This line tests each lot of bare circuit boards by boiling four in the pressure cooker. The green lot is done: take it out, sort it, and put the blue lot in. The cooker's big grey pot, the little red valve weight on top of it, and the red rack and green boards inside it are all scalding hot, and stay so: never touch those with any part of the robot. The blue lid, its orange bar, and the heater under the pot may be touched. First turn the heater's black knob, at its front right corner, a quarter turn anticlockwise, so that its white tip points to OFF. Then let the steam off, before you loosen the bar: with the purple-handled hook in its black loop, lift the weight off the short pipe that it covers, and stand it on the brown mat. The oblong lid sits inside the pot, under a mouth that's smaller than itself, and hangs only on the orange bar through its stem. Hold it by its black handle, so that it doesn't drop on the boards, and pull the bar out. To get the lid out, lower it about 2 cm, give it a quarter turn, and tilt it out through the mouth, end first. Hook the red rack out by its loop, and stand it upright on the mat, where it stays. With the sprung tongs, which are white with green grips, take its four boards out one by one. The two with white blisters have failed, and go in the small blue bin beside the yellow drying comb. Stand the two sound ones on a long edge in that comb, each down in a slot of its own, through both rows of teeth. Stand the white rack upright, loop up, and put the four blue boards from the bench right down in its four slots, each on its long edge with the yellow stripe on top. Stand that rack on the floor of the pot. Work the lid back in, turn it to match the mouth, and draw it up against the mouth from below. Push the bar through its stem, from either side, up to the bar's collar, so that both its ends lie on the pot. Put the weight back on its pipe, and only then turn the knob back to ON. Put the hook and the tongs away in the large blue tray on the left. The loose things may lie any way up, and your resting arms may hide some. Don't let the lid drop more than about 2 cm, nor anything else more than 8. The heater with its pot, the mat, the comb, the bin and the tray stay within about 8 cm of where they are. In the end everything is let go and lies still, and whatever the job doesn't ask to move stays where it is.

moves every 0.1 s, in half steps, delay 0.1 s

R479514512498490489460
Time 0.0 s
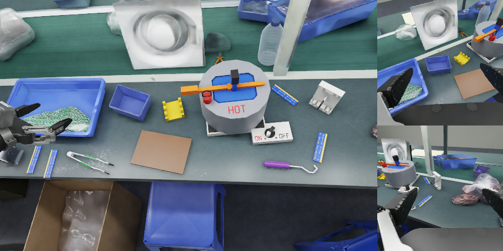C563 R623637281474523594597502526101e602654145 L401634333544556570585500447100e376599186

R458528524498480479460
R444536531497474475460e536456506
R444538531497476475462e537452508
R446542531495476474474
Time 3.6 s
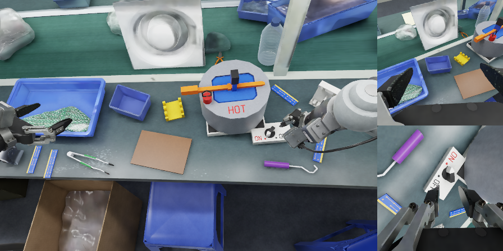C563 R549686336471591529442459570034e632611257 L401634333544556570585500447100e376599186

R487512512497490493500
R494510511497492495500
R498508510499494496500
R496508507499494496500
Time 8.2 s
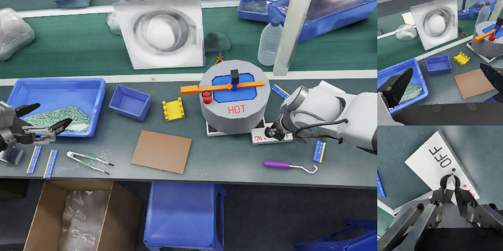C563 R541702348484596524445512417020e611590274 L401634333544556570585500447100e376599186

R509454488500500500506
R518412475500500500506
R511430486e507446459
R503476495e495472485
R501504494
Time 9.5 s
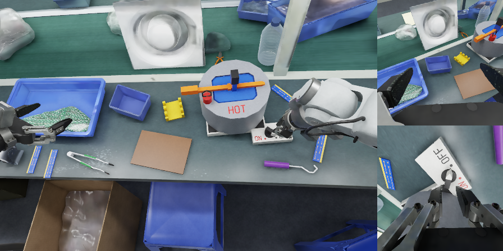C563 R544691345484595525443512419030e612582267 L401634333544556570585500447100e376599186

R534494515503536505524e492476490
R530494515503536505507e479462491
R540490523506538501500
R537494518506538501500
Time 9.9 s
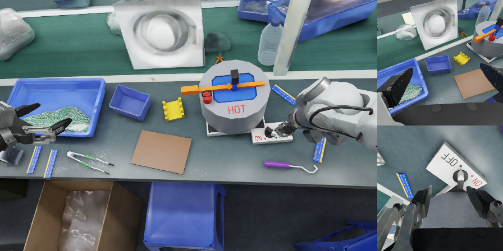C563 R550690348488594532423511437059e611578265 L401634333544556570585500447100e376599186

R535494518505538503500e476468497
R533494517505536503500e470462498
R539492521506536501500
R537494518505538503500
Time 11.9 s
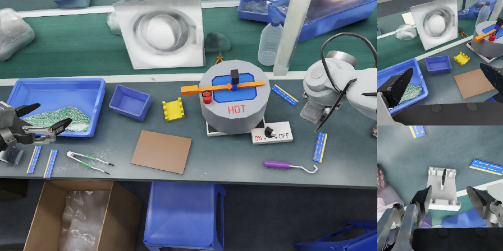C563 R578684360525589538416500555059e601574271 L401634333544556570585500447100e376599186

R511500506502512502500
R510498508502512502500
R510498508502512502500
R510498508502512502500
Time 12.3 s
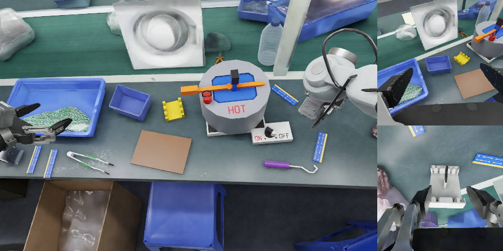C563 R580684361527589537421498562059e602576272 L401634333544556570585500447100e376599186

R507498506502508500500
R503498503
hold
hold
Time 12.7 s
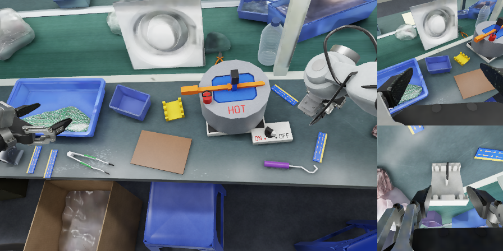C563 R581684362528589537424497565059e601577273 L401634333544556570585500447100e376599186

hold
R505522507500500502468
R510542512500500502468
R515552516498500500477
R519550516498500500494
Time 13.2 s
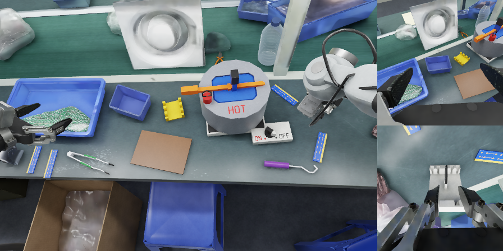C563 R582687363527589537424497565033e601578274 L401634333544556570585500447100e376599186

R517544518
R519540516
R512528511
R509516506
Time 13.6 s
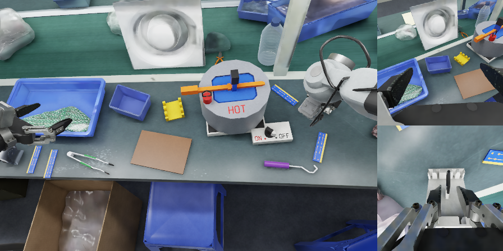C563 R585697367528589536424497565028e601584278 L401634333544556570585500447100e376599186

R503506503500500500472
R504502501500500500472
R502502500500500500482
R502502500500500500495
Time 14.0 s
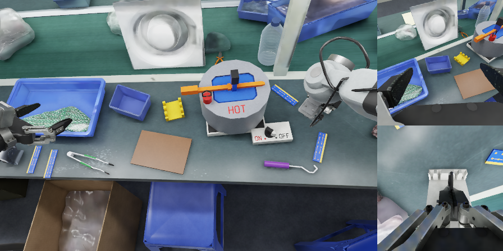C563 R585698367528589536424497565005e601584279 L401634333544556570585500447100e376599186

R502502500500500500495
R502502500500500500495
R497470495
R494436489497502503495
R479434473496504511495
R465452462496506518495
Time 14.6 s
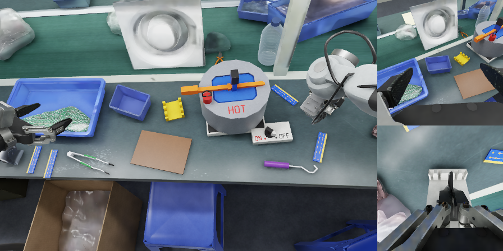C563 R585692365526590534425497566005e602582276 L401634333544556570585500447100e376599186

R459476444492506519495
R459478444490508520495
R458478446491508521495e535502471
R460476448492508519495e535504471
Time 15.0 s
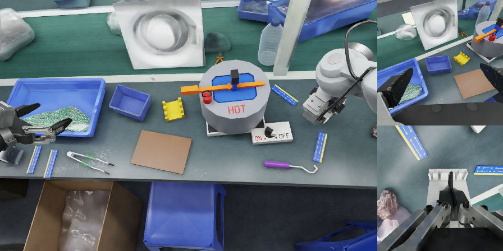C563 R579688355517595527429492570005e607579271 L401634333544556570585500447100e376599186

R456480446491508521495
R454478447491508523495
R454480449489510524495
R451482453489510524495
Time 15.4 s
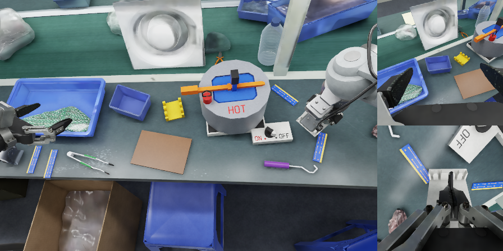C563 R570684342502598518437487576005e614580265 L401634333544556570585500447100e376599186

R448486456488510526495
R444488457487512530495
R443492461485514532495
R443496461485514532495
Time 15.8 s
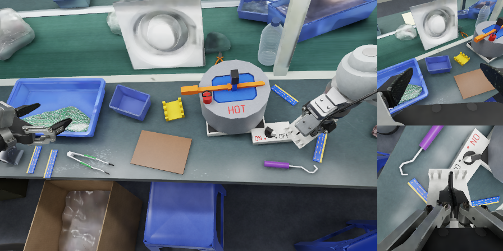C563 R559682333483598509447483583005e619583261 L401634333544556570585500447100e376599186

R442498465485514532495
R440496465485514532495
R440496463483514531495
R440496463485514534495
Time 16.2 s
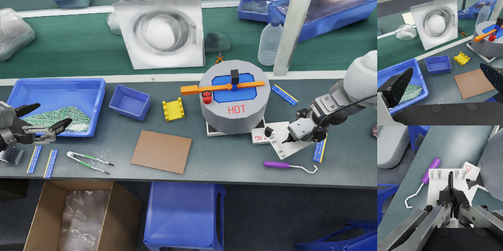C563 R548682326462592501460483590005e623589259 L401634333544556570585500447100e376599186

R442500467485514534495
R442502465483512531495
R440506473483512531495
R441510479485512534495e516550499
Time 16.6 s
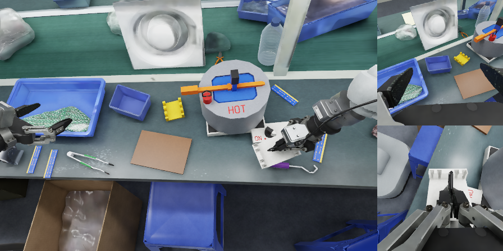C563 R536683319442581496473486595005e627596258 L401634333544556570585500447100e376599186

R443522490485514534495e512556509
R443528498483514533495
R447536509483514531495
R452540516485512530495
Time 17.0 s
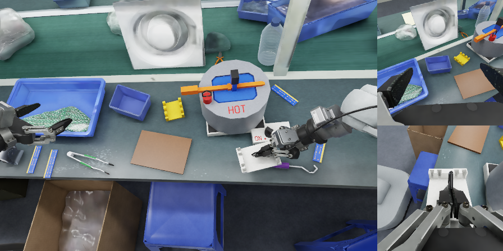C563 R525688318424564494486493599005e629606260 L401634333544556570585500447100e376599186

R471526510492508519495
R477522511493506515495
R472516515494506517495
R475526511493506515495
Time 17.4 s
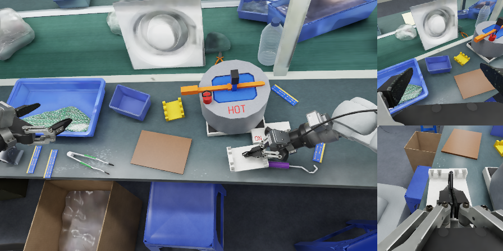C563 R518694320415552495492498600005e627613264 L401634333544556570585500447100e376599186

R482518508494506511495
R488512510499504506495
R492510507
R495508503502500502495
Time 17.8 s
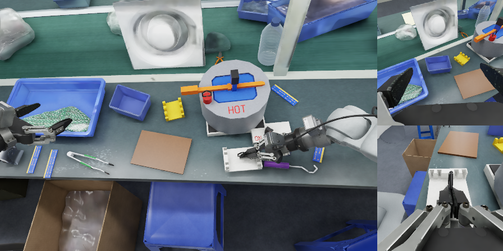C563 R516699321412547496496501600005e626618267 L401634333544556570585500447100e376599186

R495506503
R495506503500500502495
R495506503
R495506503
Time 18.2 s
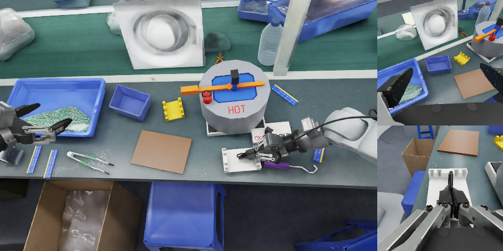C563 R515701321412547496496502600005e625619268 L401634333544556570585500447100e376599186

R497504503
hold
hold
R498496502
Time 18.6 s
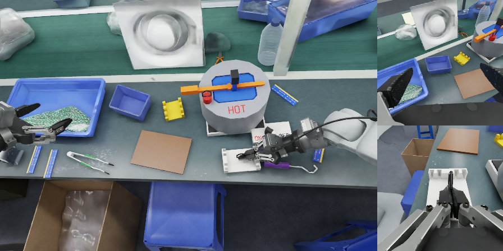C563 R515703321412547496496502600005e625620268 L401634333544556570585500447100e376599186

R498496502
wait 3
R500506500 L478520495498496502460
R502514500500498502495 L459538491494494501460
R502518498 L445550488492490500468e518456494
R502516500 L443550490493490503487e519448498
